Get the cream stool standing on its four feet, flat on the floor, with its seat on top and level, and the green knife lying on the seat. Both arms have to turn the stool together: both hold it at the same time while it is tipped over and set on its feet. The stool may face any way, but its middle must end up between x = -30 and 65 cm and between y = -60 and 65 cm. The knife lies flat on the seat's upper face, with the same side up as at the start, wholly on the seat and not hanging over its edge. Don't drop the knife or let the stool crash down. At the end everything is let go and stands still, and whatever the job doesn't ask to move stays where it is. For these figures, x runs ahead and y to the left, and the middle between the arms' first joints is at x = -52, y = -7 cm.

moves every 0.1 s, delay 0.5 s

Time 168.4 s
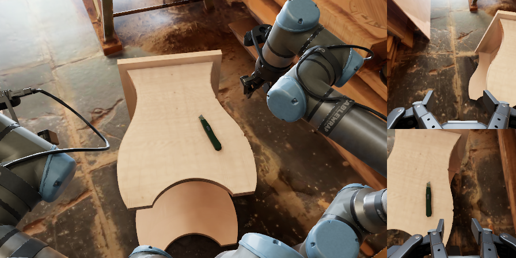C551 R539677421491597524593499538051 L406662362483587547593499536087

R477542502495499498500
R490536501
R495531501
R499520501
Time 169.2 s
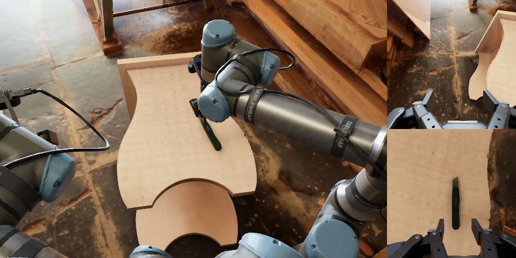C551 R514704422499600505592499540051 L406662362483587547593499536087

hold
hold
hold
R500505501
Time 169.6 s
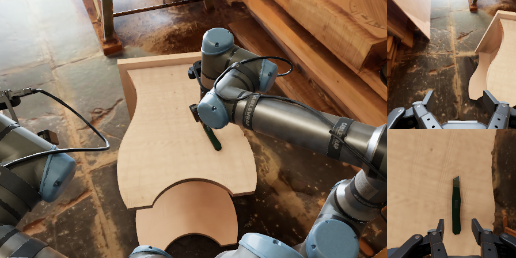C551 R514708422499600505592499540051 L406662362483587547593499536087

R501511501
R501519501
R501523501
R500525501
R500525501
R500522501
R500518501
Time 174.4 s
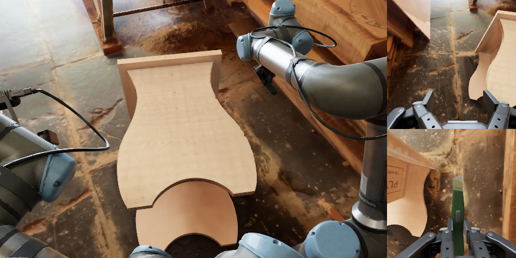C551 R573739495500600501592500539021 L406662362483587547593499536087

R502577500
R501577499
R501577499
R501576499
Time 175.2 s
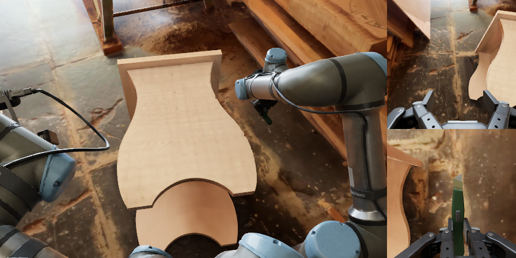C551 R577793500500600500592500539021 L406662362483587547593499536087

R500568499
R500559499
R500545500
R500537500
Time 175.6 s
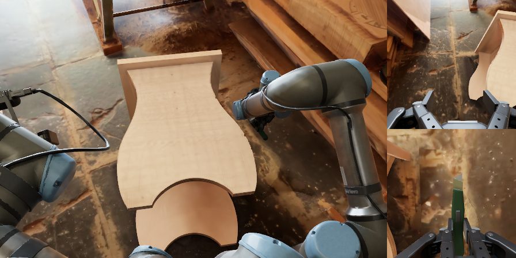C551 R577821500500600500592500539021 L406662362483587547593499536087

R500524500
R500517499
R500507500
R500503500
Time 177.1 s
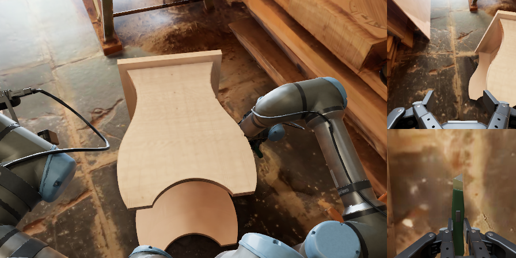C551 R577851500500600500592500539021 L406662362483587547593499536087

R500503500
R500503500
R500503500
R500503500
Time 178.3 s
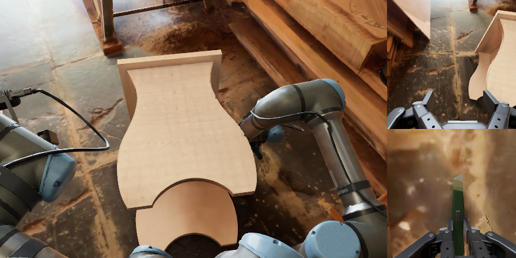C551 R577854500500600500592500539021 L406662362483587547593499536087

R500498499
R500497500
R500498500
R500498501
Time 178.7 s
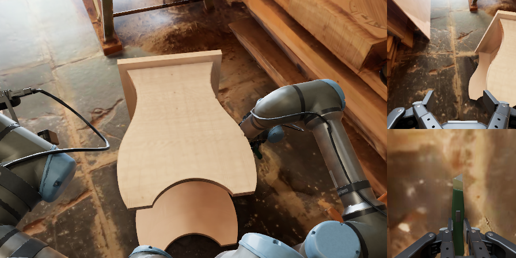C551 R577854500500600500592500539021 L406662362483587547593499536087

R500498501
R500498501
R500498501501500500530 L501504508501503500500
R500498501500500500530 L502507515502506499500
R500498500500500500530 L503514530503511499500
R500498500500500500521 L504518538504514499500
R500492500501500500509 L506526554506520498500
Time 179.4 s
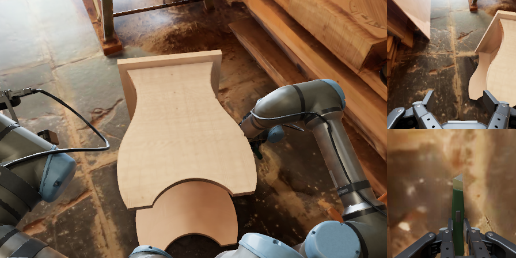C551 R577853500500600500592500539021 L406662362483587547593499536087

R500485500 L507529561508523497500
R499470500499501501500 L507533568508525497500
R498460500498502501500 L507533567508525498500
R494444501495508503500 L508533568508526498500
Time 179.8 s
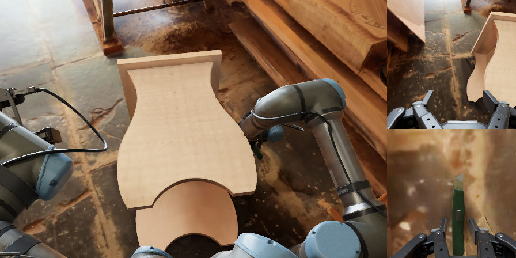C551 R577853500500600500592500539051 L407666371489585551597497525087

R491436501492513505500 L507531568508526497500
R485431503487520508537 L507531568508525497500
R481433505485524510537 L507531567508525498500
R479434506483527511535 L508532567508525498500
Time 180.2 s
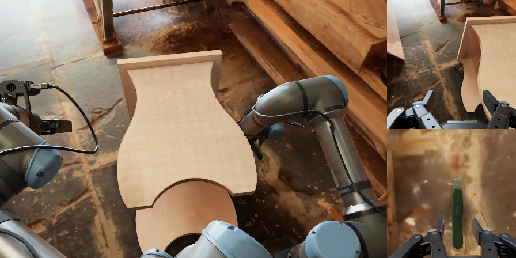C551 R576843500499600500592501539051 L409677394509580560600493495087

R479435505483527511522 L507531568508526498500
R479435506483526511510 L507532568508525497500
R479435506483526511500 L507532567508525498500
R479435506483527511500 L508533566508525498500
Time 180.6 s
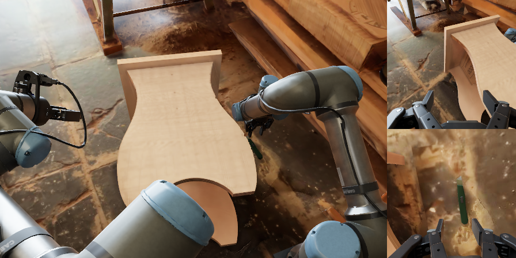C551 R571820501489598487598513517065 L412689419531573561592492462087

R479435506483527510500 L507532566508526498500
R479435506483527510500 L507533567508526497500
R479434507483527511500 L507532567508526497500
R479435507483527511500 L508533567508525497500
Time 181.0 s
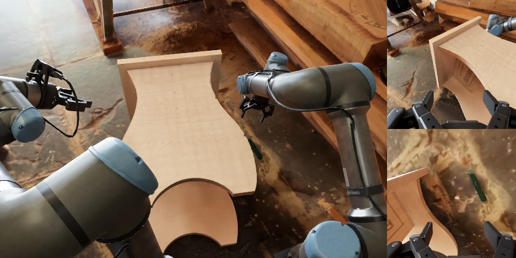C551 R563796503469591473594526479087 L414700444552565555575495434087

R479435507483527511500 L509532566508524498500
R479435507483526511500 L512527559507520498500
R479434507483527511500 L515521552505516499500
R479435506483526511500 L516512538503510499500
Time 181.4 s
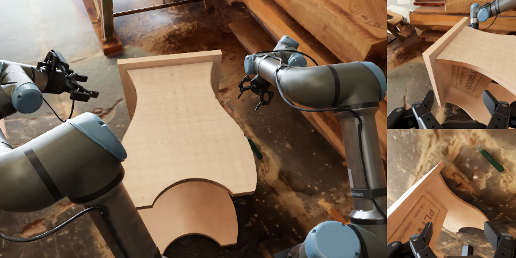C551 R555773505447579468577529443087 L416712468570558541550501413087

R479435507483527510500 L516508530502506499500
R477445509486523509500 L514504518
R474454512488519508500 L511502513
R473472513493511505500 L506501505
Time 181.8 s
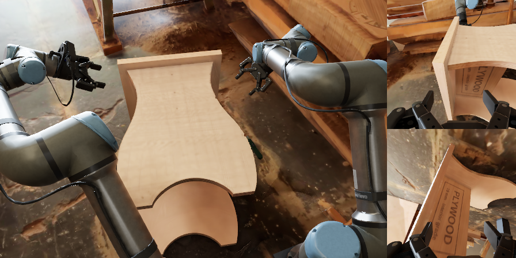C551 R547749507427563475549522416087 L420721490580554526525508404087

R475483513495506503500 L502501502
R482495510
R487500508
R494503504
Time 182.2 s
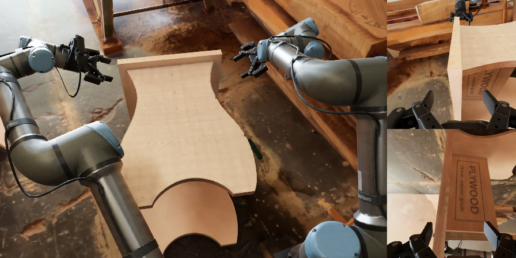C551 R539728511415551488519510402087 L425723499582553522520510403087

R497502502
R500503500
R500503500
R500503500
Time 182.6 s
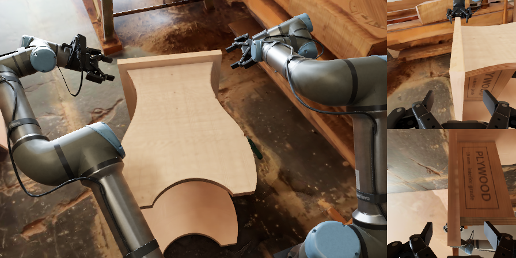C551 R531723515413548491514506401087 L426723499582553522520510403087

R500503500
R500502500
hold
hold
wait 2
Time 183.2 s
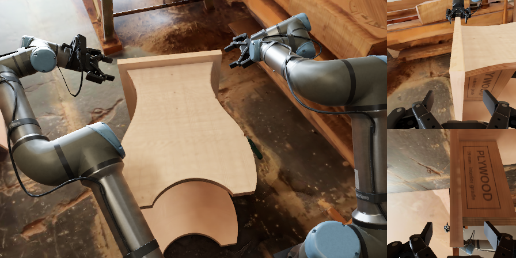C551 R531723515413548491514506401087 L426724499582552522520510403087

R495504500500500500483 L505503500500500500482
R491507500500500500483 L509506501499500500482
R484512500500500500468 L515510502499500501467
R481514500500500499483 L517509503500500501483
R478515499500500499475 L520512503500500501474
R478513498500500500489 L520509504501500500489
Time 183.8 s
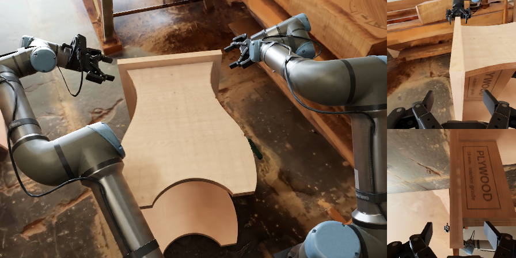C551 R531724515413548491514506401087 L426724499582552522520510403087

R481508497500500500484 L517505504501500500484
R484503498500500500493 L514502503501500500493
R490498498500500500492 L509497502500500500492
R494495499 L507495501
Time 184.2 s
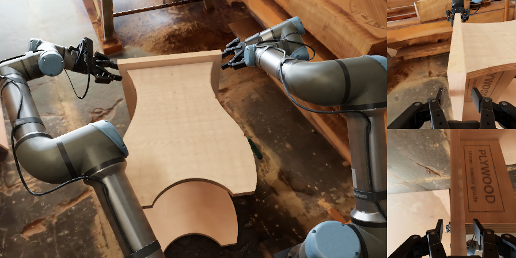C551 R523729515413549491514506401049 L433729500582553522520509402049

R497497499 L503494500
R498497500 L502497500
R499497500 L502496500
R500497500 L501496500
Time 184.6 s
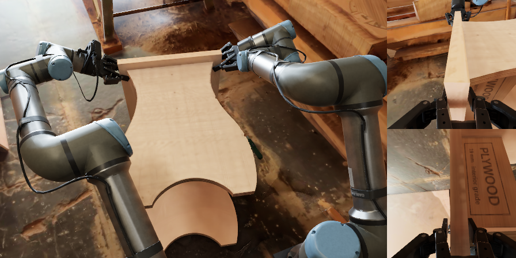C551 R518730514413548491514506401038 L437731502582553522520509403037

R500497500 L501496500
R500497500 L501496500
R500497500 L501496500
R500497500 L501496500
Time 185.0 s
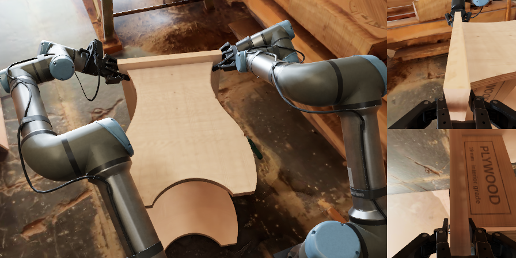C551 R518730514413548491514505401036 L438731501582553522520509402036

R499497500500500500464 L501496500500500500464
R499497500500500500464 L501496500500500500464
R499497500500500500466 L501496500501500500464
R499497500500500501473 L502495501501500501471
R499497500500500501473 L502495500501500500470
R499497500501500501473 L502496501500500500470
R499497500 L502496502
R499497500 L502496502
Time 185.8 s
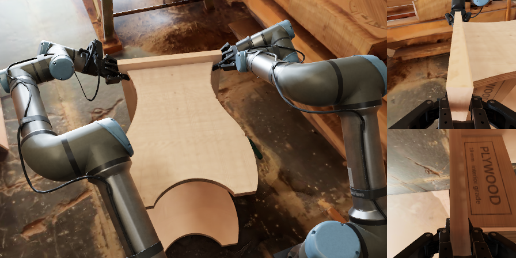C551 R518730514413549491514505401027 L438731501582553522520508402029

R499497500 L502496502
R499497500 L502496502
R499497500 L502495502
R499497500 L502495502
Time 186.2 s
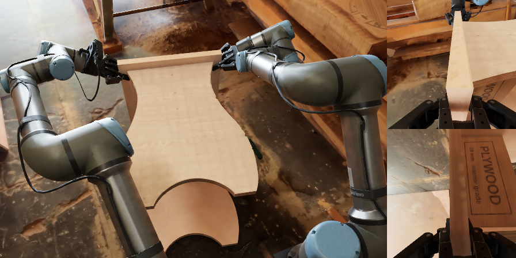C551 R518730514413548491513505401027 L438731501582553522520508402029

R499497500 L502496502
R499497500 L502496502
R499497500 L502496502
R499497500 L502496502
R499497500 L502495502
R499497500 L502496502
R499497500 L502496502
R499497500 L502496502
R499497500 L502496502
R499497500 L502496502
R499496500 L502495502
R498494501 L502494502
R497492502 L502492501
R496489502 L502490501
R494485502502499501490 L500486501503500500490
R493482502503498501490 L498482502503500500490
R491479502504498501490 L496479502504500500490
R490477502504498502490 L496478502504500500490
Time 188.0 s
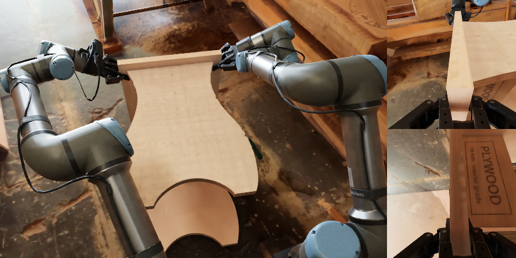C551 R518730514413549491513505401027 L438731501582553521521508402029

R489480502503498502490 L495481500504500500490
R489479503504498502490 L495480500504500501490
R489481503503498502490 L495482500
R490484502503498502490 L495485500
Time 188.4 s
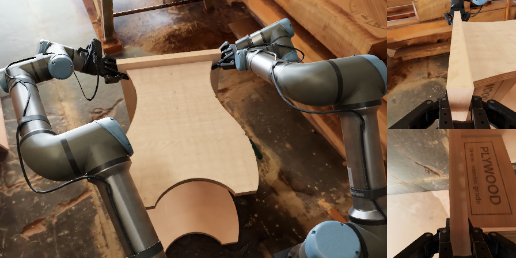C551 R517727514413549491515507401027 L437728501582553522520509403029

R489487502502498501490 L495488500
R489491501 L495491499
R489493502 L495494499501499500490
R489494503 L495494499
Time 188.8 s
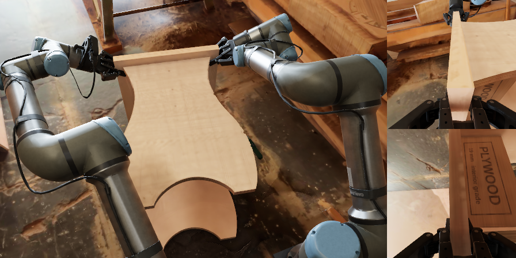C551 R514724515413549490516509402027 L434725500581553523520512403028

R489494503501498502490 L495493500
R489493503 L495493500501499500490
R489493502 L495494501
R489494503 L494493501
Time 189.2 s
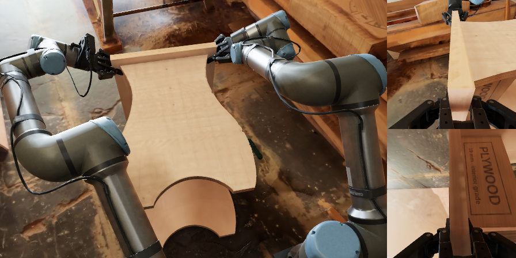C551 R512722516414549490517510402027 L432723500581553524520512403028

R488491503501498501490 L493491502502498499490
R489492504 L494491501
R489494502 L495494500
R490494503 L495493499501499500490
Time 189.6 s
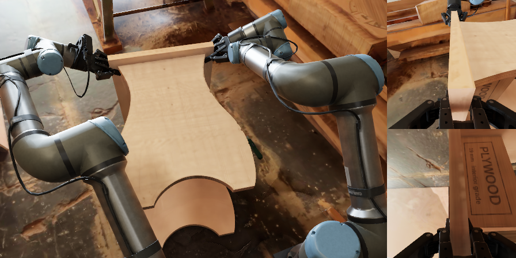C551 R509723517414549489519510402027 L430724499581554524521512403027

R490494503501498502490 L495493499
R489493503 L495493500
R489493503 L494493500501499500490
R489493503 L494494500
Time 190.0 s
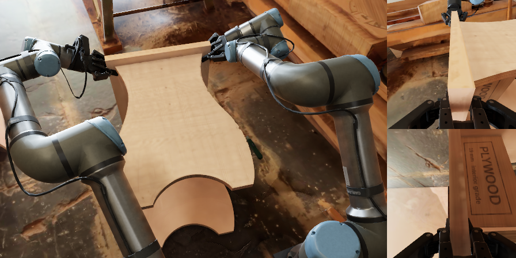C551 R506722518414549487520510403027 L427723499581553526523512403028

R489494504501499501490 L494495500501498500490
R490493504 L495494500
R490493503501498501490 L495494500
R490492502 L495493500501499500490
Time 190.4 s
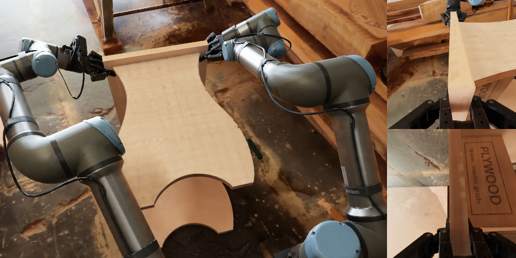C551 R503722519414549486521510403027 L425723498580553526524512404027

R490493501 L494494501
R489494502500498501490 L494495500
R489494503 L494494500501499500490
R489494503 L494494500
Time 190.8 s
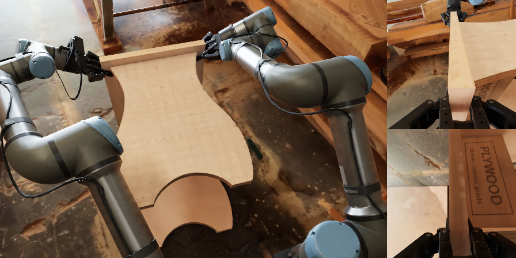C551 R501722520414549486522510403027 L423723498580553528525512404027

R490493502 L495494500501498500490
R490493502501499502490 L494493499
R490493502 L495494499
R490493503501498502490 L494493500
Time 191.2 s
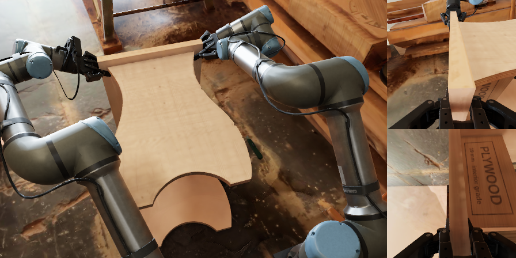C551 R498722520415549484524510403027 L420723497580553528526512404027

R489493503 L494494501502499500490
R490493503 L494494501
R490494502501499501490 L494495500
R490493503 L494493500501499500490
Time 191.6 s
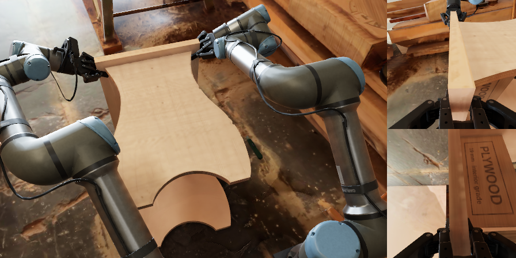C551 R496722521414549483525510404027 L418723497579553530528512405027

R490494503501498501490 L494494500
R490495503 L494495500501498500490
R490494503 L494494500
R490493502 L494494501
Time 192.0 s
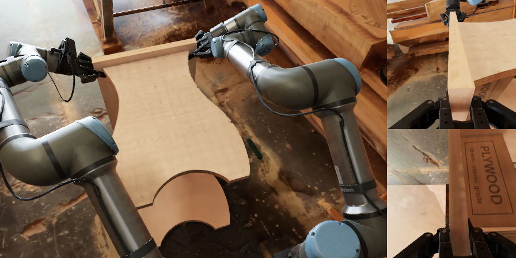C551 R493722522415549482526510404028 L415723496579553531529513405027

R493493503 L496493502
R493494502501499501490 L497494502
R493495502 L497495501501499500490
R493494501 L497495501
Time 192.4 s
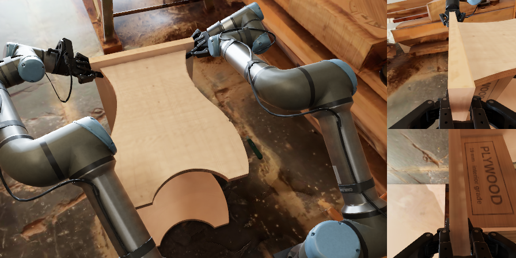C551 R490722523415549481527510404028 L413723496578553532530513406027

R493494501500499501490 L497495501
R494493501 L497494501
R493494501 L497494501501499500490
R494494501501499502490 L497495502
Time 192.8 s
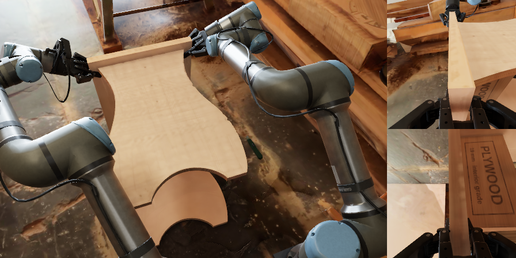C551 R488722523415549481528511405028 L412723496578553532530513406027

R494494501 L497495502
R494493501 L498493501
R494494501 L498494501
R494494502 L497495500
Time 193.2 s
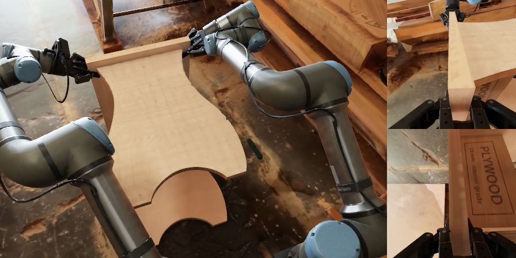C551 R487722524415549480528510405028 L411723496578553533531513406027

R495494502 L498494501
R496494501500499501490 L499494501501499500490
R496494501 L499494502
R496494500 L498494503
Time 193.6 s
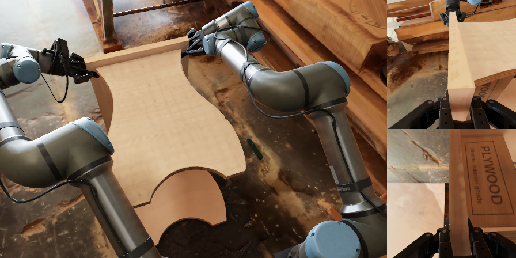C551 R486722524415549480529511405028 L409723496578553533532513406027

R495493501 L498493503
R495494501 L498494502
R495494502 L498494501
R495494501 L499494501
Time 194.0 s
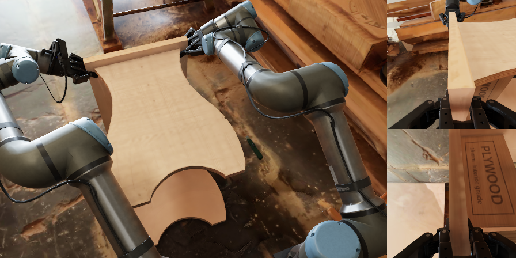C551 R485722524415549479530510405028 L409723496577553534532513406027

R496494501 L499494502
R497494500 L500494503
R498494500 L500494503
R498494500 L500494502
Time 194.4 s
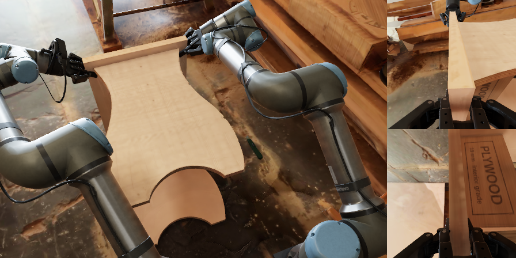C551 R484722525415549479530510405028 L408723496577553534533513406027

R498494501 L501495502
R498494502 L501495501
R498494502 L501495501
R498494501 L501495501
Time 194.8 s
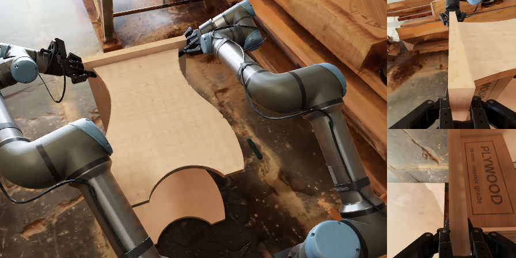C551 R484722525415549479530510405028 L407723496577553534533512406027

R498493501 L501494501
R498493500 L501493501
R498493500 L501494502
R498494500 L501494502
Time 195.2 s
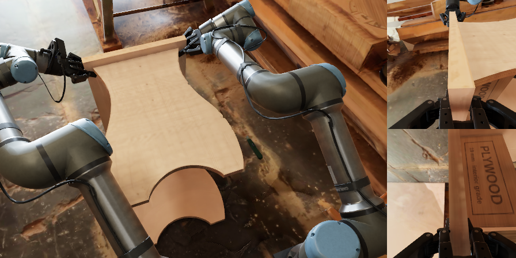C551 R483722525415549479530510405028 L407723497577553534533513406027

R499494500 L501494502
R499493500 L501494502
R498493500 L501494502
R498492500501499501490 L501492502
R498490501 L501491502
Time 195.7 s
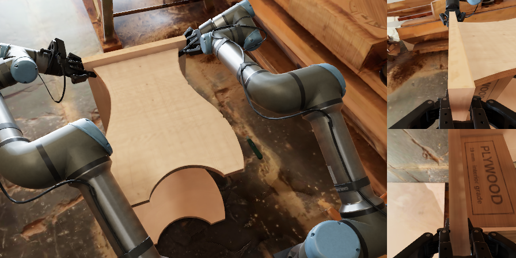C551 R483722525415549479530510405028 L407723497577553534533512406027

R498487502502499502490 L501488502
R498485502503499502490 L501487501502499500490
R498480502504499502490 L501482502504499501490
R498480500504499502490 L501481501504499501490
R498477500504499502490 L501478503504500501490
